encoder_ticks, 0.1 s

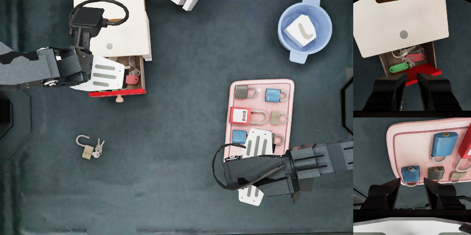R joints 14 18 15 10 83 -157, -121 -175 42, -4 -45 -89, 99 -16 4, 44. L joints 14 -14 36 -3 54 -65, 65 160 105, 1 -25 -97, -16 -96 24, 16. Camera -2 16 869, -2 0 -100, -1 -100 0
2206,2253,2219,2162,2990,257,44,2209,1892,2462,2009,2659,1305,16

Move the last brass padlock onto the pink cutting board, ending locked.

2180,2176,2233,2131,2929,361,44,2138,1883,2442,2025,2715,1566,16
